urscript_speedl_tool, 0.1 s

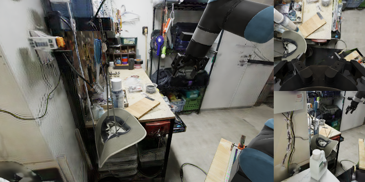R 206 172 508, -17 94 31, 97 11 22, 85. Camera 511, -1 44 90, 100 1 0

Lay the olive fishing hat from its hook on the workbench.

speedl(in_tool([0.033, -0.104, -0.036, 0.27, 0.58, -0.26]), a=5)
rq_move(0)
